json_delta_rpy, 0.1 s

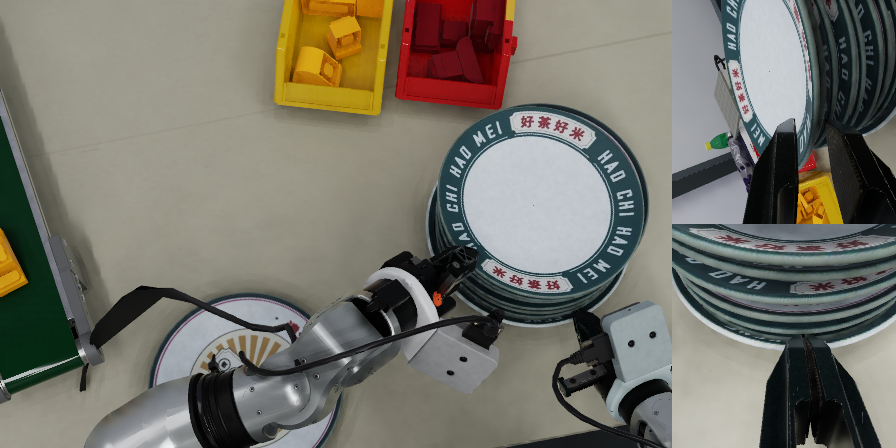R 289 -265 50, 85 24 -47, 28 -96 0, 0. L 325 -143 148, 48 -69 -55, -31 45 -84, 16. Camera 79 -9 914, 36 -3 -93, -10 -100 0

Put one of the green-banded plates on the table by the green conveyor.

{"right": {"position": {"x": 0.0, "y": -0.4, "z": 0.0}}, "left": {"position": {"x": 0.5, "y": 0.1, "z": -0.1}}}
